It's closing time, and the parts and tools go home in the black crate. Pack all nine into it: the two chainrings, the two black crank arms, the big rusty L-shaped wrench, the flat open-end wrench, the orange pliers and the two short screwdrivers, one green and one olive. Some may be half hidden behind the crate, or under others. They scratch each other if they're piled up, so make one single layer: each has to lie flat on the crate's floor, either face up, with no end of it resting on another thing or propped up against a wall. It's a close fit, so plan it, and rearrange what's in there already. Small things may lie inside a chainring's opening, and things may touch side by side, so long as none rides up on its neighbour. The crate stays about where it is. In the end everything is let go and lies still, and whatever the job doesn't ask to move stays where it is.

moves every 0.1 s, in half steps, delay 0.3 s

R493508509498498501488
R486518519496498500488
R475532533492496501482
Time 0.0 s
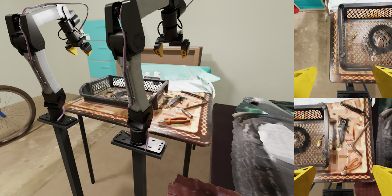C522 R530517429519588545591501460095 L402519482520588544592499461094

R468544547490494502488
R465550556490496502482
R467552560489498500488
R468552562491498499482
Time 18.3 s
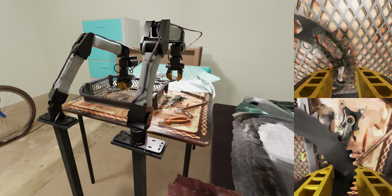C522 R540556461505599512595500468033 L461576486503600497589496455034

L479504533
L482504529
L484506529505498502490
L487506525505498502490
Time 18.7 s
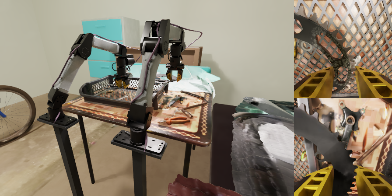C522 R540556461505599512595500468033 L458576492503600498591496459034

L488510523505498502490
L489512520505500502490
L488514518
L488512518
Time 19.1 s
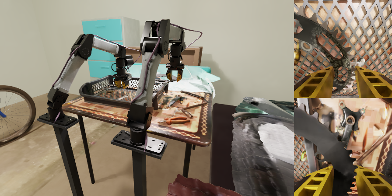C522 R540556461505599512595500468033 L457577494503600498591496460034

L490508517
L492502517505500502490
L493498514
L493498514
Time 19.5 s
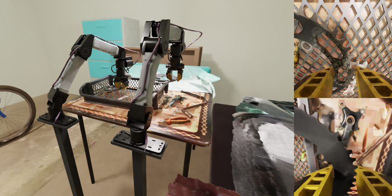C522 R540556461505599512595500468033 L456579495503600498591496459034

L490498513
L490498513
L490498513
L490498513
L492496512
L492498512
L494498511
L493498509
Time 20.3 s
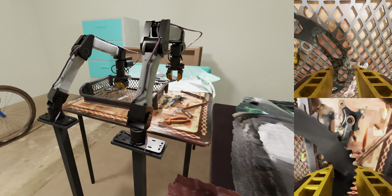C522 R540556461505599512595500468033 L456580495503600498591496459034

L493498509
L494496511
L493498509
L493498509
L493498509
L493498509
L493498509
L495498509
L496498506
L500498504
L502498504
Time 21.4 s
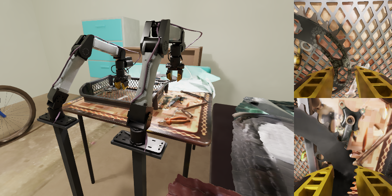C522 R540556461505599512595500468033 L455580496503600499591497459034

L502496504
L501496502
L501498502
L501496502
L501498502
L501498502
L501496502
L501496502
L500508504502496499490
L497520508502494499490
L497528508502494499490
L499528507
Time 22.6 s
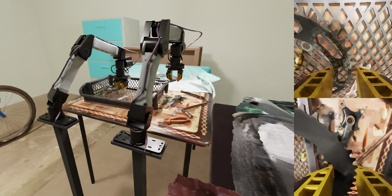C522 R540556461505599512595500468033 L455580496502600500591498459034

L502520506
L504516505
L504514505
L503514503
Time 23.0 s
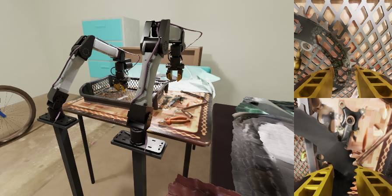C522 R540556461505599512595500468033 L454584497502600500592498460034

L503514501
L503514501
L503512501
L503512501
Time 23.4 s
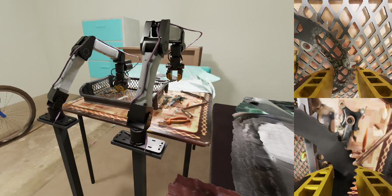C522 R540556461505599512595500468033 L454586497503600500592498460034

L503510501
L502508499
L502506499
L502504499
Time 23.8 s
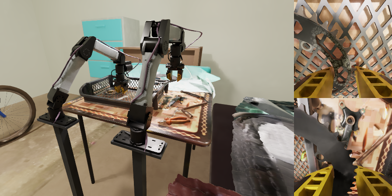C522 R540556461505599512595500468033 L454588497503600500592498460034

hold
hold
L502502499500496500514
L502500499500496500509
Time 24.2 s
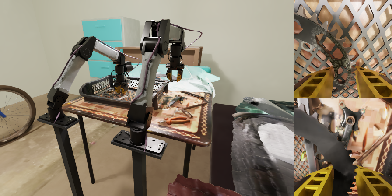C522 R540556461505599512595500468033 L454588497503600501592498460034

L502478499500496500508
L501456497
L499424483497500499500
L498398470499504498500
L497406442499510498500
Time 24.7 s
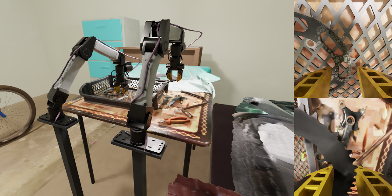C522 R540556461505599512595500468033 L454587497502600500592499461043

L495414424503516497500
L499430411502522495500
L500450404501526497500
L500464415500526496500
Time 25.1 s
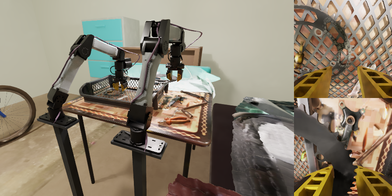C522 R540556461505599512595500468033 L452577491501600500591499458043

L501472426502524495500
L504470444504520494500
L509478459505516491500
L511486469505512491500
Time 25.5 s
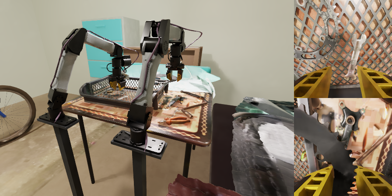C522 R540556461505599512595500468033 L451575478499600497586500449043

L507494475505510491500
L508492479505508491500
L511486484505508491500
L514484492507506491500
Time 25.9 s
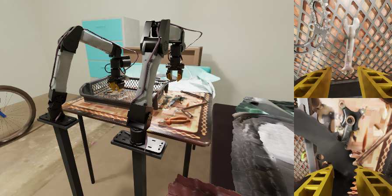C522 R540556461505599512595500468033 L450576472498600497583500444043

L513488494505506491500
L510494493505504491500
L508494494505504491500
L508488494503504492500
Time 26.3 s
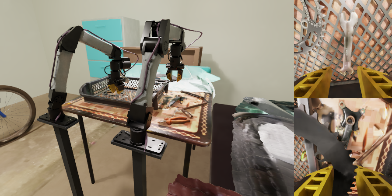C522 R540556461505599512595500468033 L451578471499600498582500442043

L511480495505504491500
L512478497505504491500
L511478495505504491500
L510478493503504492500
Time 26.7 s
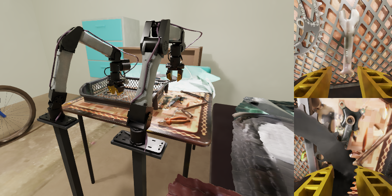C522 R540556461505599512595500468033 L450580471499600498581500442043

L510478493503504492500
L508476494503504492500
L508476494503504492500
L510476493503504492500
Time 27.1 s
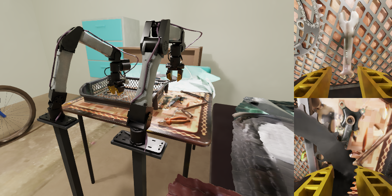C522 R540556461504599512595500468033 L450580471499600498581499442043

L508476494503504492500
L508476494503504492500
L510476493503502492500
L508476494503502492500
L512494493503504492500
L515514489503504492500
L513526490504504494500
L515532494504504494500
L517530499503504492500
L515530500502502495500
L513528499
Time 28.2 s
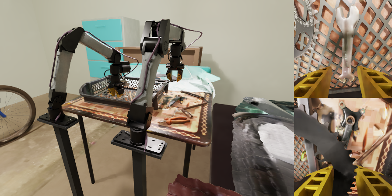C522 R540556461504599512595500468033 L450584470500600499581499441043

L512524497
L509518496
L508514494
L508512494
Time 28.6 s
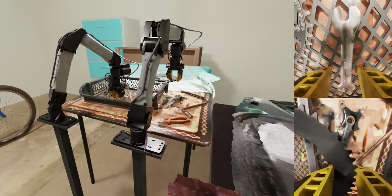C522 R540556461504599512595500468033 L451589470501600500581499441043

L508514492
L506514493
L506514493
L506514493
L506514493
L506514493499502498460
L506514493499502498460
L503512492499502498477
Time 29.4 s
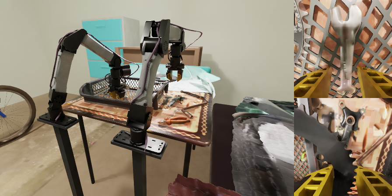C522 R540556461504599512595500468033 L451589470501600500581499441043

L506508489497504499477
L506508489497504499477
L502486490
L503462492
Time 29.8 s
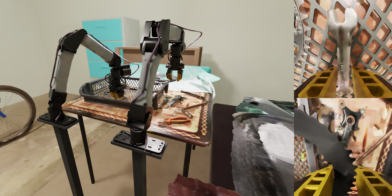C522 R540556461504599512595500468033 L452589471502600501580499441023

L502424490497506499490
L503386492499510498490
L506392493500526496490
L500412489502540495490
L493446483498550496490
L490464482499556498490
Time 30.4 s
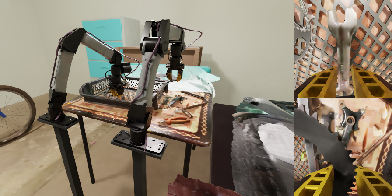C522 R540556461504599512595500468033 L452580471501600500578499438023

L497468488500558496490
L500468489502560495490
L500468489502560495490
L499468487502560495490
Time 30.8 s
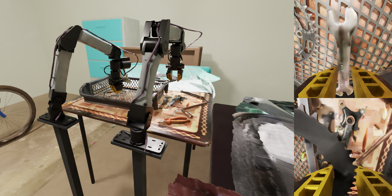C522 R540556461504599512595500468033 L451577470500600498562499421023

L497468488501560493490
L496470486501562493490
L496472486499562494490
L498472486500562496490
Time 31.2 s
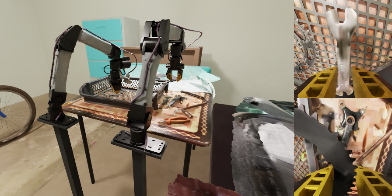C522 R540556461504599512595500468033 L450576470500600498535498406023

L496474486500562496490
L496472486502562495490
L496472486501560493490
L498472486501560493490
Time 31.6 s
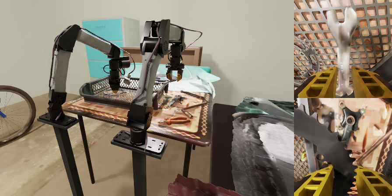C522 R540556461504599512595500468033 L449576470499600498511498401023

L499472487501560493490
L499474487499562494490
L499474487499562494490
L498472486499562494490
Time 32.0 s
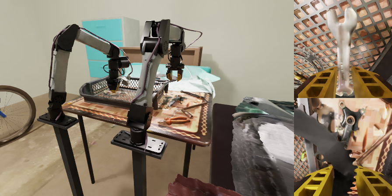C522 R540556461504599512595500468033 L448575470498600498480498402023

L497474484499560494490
L497474484499560494490
L498484486499552494490
L501494487499542494490
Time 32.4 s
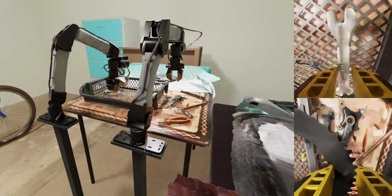C522 R540556461504599512595500468033 L447575470498600498456497410023

L501498487501532493490
L505496491501522491490
L508494494502516490490
L512492497502510490490
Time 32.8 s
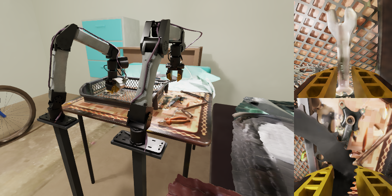C522 R540556461504599512595500468033 L446577469496600497439495421023

L511496495502506490490
L510496493502506490490
L508492494501504491490
L510486493501504491490
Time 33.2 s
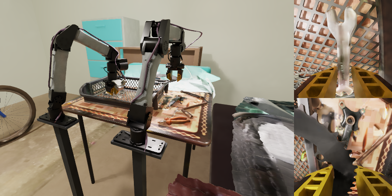C522 R540556461504599512595500468033 L446579469496600498435496424023

L511482495501504491490
L510482493501502493490
L508482494501502493490
L508482494501502493490
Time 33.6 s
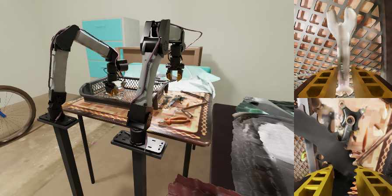C522 R540556461504599512595500468033 L446580469497600498434496425023

L508482492499502492490
L509482492499502492490
L509482492499502492490
L509482492499502492490
L509482492499502492490
L509482492499502492490
L508484492499502492490
L508484492499502494490
L506490493
L504494494
L502496495
L502496495
